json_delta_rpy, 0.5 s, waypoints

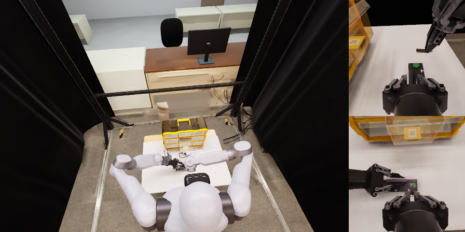R 368 -42 119, 26 -1 -97, -4 -100 0, 10. L 407 -14 45, -2 -76 -65, -100 2 0, 26. Camera -80 74 1383, 63 -3 -78, -9 -100 -3

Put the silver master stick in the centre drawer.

{"right": {"position": {"x": 40.8, "y": -7.6, "z": 78.7}, "rotation": {"roll": 0.0, "pitch": 0.3, "yaw": 0.5}, "grip": 0.05}, "left": {"position": {"x": -8.9, "y": 55.6, "z": 33.1}, "rotation": {"roll": 1.9, "pitch": 0.4, "yaw": 6.7}}}
